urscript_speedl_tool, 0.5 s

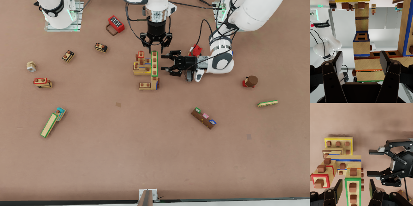R 18 839 540, 0 97 -26, 100 0 0, 52. L 52 933 533, -100 -2 3, -3 -3 -100, 66. Camera 1050, 1 95 32, 100 -2 0

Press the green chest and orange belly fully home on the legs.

speedl(in_tool([0.000, 0.000, -0.001, 0.00, 0.00, 0.00]), a=5) # right
rq_move(107) # right
speedl(in_tool([-0.001, 0.000, 0.000, 0.00, 0.00, 0.00]), a=5) # left
rq_move(67) # left
